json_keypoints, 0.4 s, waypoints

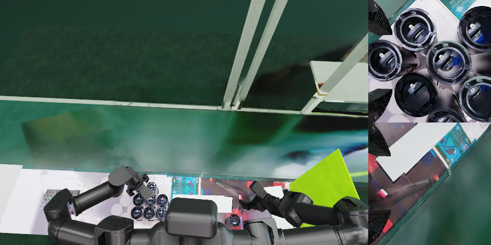R 245 -317 207, 37 34 -87, 69 -72 2, 85. L 301 275 132, 0 0 -100, -72 70 0, 86. Camera -4 28 1489, 48 -1 -88, 1 -100 1
{"right": {"points": [200.6, -357.7, 311.2, 209.0, -279.6, 206.4, 281.7, -355.2, 208.4]}, "left": {"points": [300.7, 274.8, 252.3, 262.7, 311.9, 132.4, 338.4, 238.0, 132.3]}}

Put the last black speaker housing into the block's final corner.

{"right": {"points": [120.1, -289.7, 301.5, 175.9, -231.6, 197.9, 184.9, -337.6, 197.9]}, "left": {"points": [303.6, 319.3, 314.5, 265.4, 356.2, 194.6, 341.4, 282.7, 194.4]}}
